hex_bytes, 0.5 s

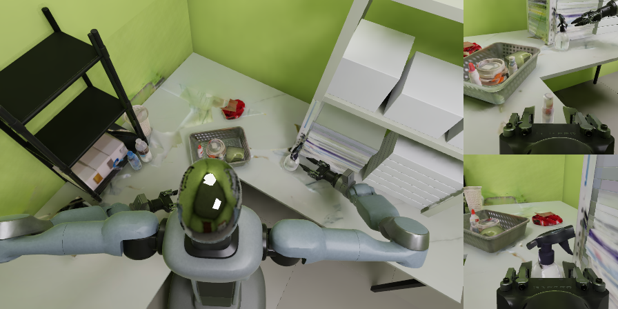R 375 1164 620, -63 34 69, 74 0 67, 49. L -175 1175 448, 75 47 47, 53 0 -85, 46. Camera 1287, 2 87 49, 100 -2 0

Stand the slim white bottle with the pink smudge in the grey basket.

80080080080080080088E8038089A58008008008D0
